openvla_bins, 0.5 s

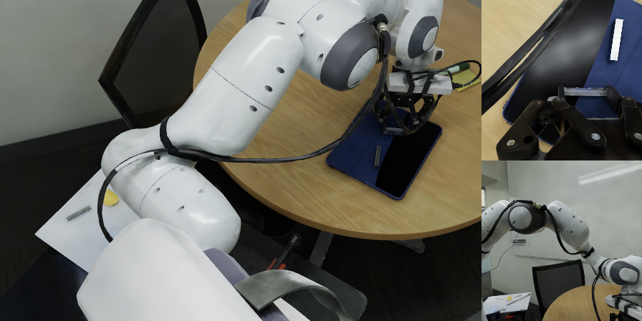R 375 -76 1424, -3 83 55, -100 -7 5, 58. Camera 1120, 0 -59 -81

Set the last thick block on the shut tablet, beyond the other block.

128 128 128 128 128 128 51
